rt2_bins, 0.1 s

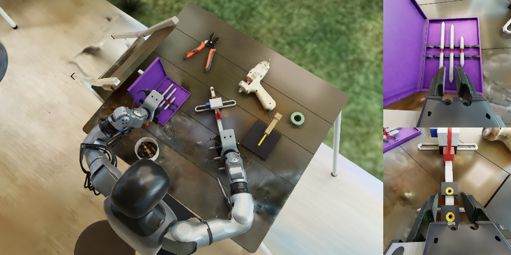R 375 -41 18, 48 55 -69, 74 -67 -2, 43. L 325 241 20, 64 4 -77, -1 -100 -6, 18. Camera 51 -151 1237, 23 19 -96, 61 -79 -1

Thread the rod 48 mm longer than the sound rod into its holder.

0 128 127 129 128 128 128 155 129 128 125 128 128 128 201
